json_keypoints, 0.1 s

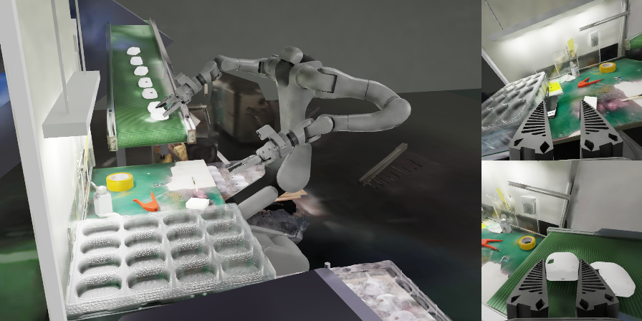R 492 -453 529, 83 7 -55, 20 -96 18, 85. L 359 257 451, 93 0 -38, -12 -95 -28, 84. Camera 883 1744 1064, -33 -88 -34, -94 35 0
{"right": {"points": [391.9, -461.3, 594.9, 481.5, -402.4, 519.7, 502.2, -503.6, 538.4]}, "left": {"points": [247.5, 257.9, 496.0, 352.4, 207.8, 435.9, 364.8, 307.1, 465.3]}}

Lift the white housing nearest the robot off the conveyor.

{"right": {"points": [389.9, -460.7, 601.4, 480.1, -404.0, 526.7, 499.8, -501.2, 544.7]}, "left": {"points": [247.8, 259.0, 496.3, 353.0, 209.6, 436.5, 364.8, 308.6, 465.7]}}
